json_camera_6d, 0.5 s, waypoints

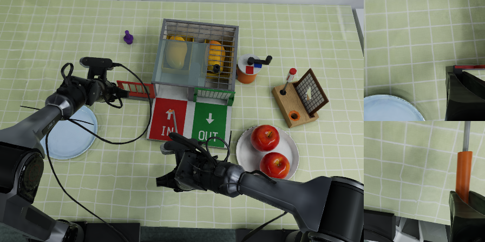R 6 159 770, -8 30 95, 99 -11 11, 16. L -214 -89 880, 7 -9 99, 99 12 -6, 12. Camera 850, 0 -38 -92
{"right": {"position": [0.006, 0.159, 0.770], "rotation": [-0.135, -0.947, 0.292, 0.988, -0.105, 0.114], "gripper": 0.016}, "left": {"position": [-0.214, -0.089, 0.880], "rotation": [0.112, -0.988, -0.102, 0.991, 0.118, -0.057], "gripper": 0.012}}

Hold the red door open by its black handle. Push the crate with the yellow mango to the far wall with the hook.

{"right": {"position": [0.053, 0.213, 0.751], "rotation": [-0.314, -0.918, 0.244, 0.947, -0.284, 0.151], "gripper": 0.000}, "left": {"position": [-0.211, -0.088, 0.880], "rotation": [0.115, -0.987, -0.108, 0.991, 0.121, -0.051], "gripper": 0.000}}
